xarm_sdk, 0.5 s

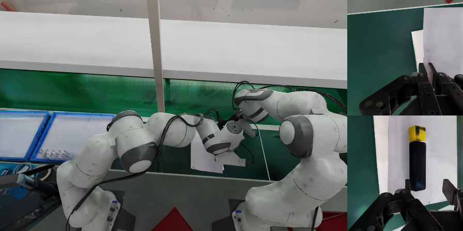R 420 -228 101, -27 60 -75, 3 78 62, 52. L 281 -249 69, -1 -8 -100, 8 99 -8, 9. Camera -129 21 1091, 55 2 -83, 7 -100 2
right.set_servo_cartesian([419.8, -227.7, 101.3, 140.3, -13.4, -171.3])
right.set_gripper_position(502)
left.set_servo_cartesian([281.3, -248.8, 69.4, -175.4, -0.3, 175.3])
left.set_gripper_position(86)

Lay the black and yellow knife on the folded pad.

right.set_servo_cartesian([412.4, -309.0, 139.2, 142.5, -13.1, -171.7])
right.set_gripper_position(500)
left.set_servo_cartesian([281.8, -252.5, 58.6, -180.5, -0.3, 175.3])
left.set_gripper_position(0)
